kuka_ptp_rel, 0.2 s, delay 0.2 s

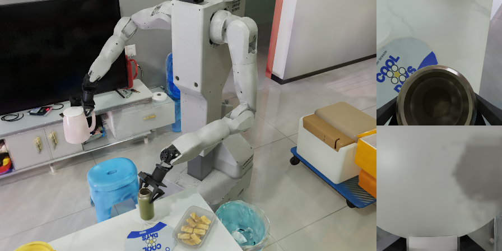R joints 35 -68 -4 100 -107 -33 -40, 373 -579 208, 25 -14 -96, -47 -88 0, 32. L joints 3 13 -21 -85 23 38 -14, 615 137 156, 70 -10 -71, -14 -99 0, 71. Torso joints -366. Base. Camera 1335 933 1270, -65 -50 -56, -61 79 0

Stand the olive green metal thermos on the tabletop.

R: GRIP(0.0)
L: PTP_REL {A1 -3.50, A2 1.54, A3 0.95, A4 -3.64, A5 0.18, A6 0.00, A7 -0.19}
L: GRIP(30.2)
